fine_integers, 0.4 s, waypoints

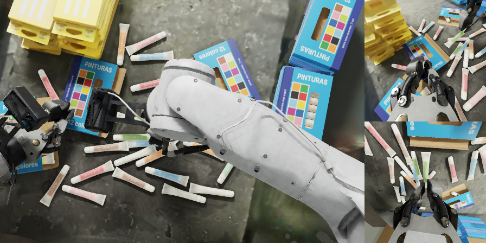R 387 73 52, 1 22 -97, 100 -5 -1, 4. L 387 233 41, 70 -58 -42, -64 -77 -1, 0. Camera 234 4 1051, 16 2 -99, 13 -99 0
38656,7306,5172,-21568,-20448,-2377,440,38735,23251,4121,22360,-8183,14347,0

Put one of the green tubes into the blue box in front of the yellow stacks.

42872,8837,4890,-21399,-20994,-2055,328,38716,23256,4136,22372,-8205,14339,0
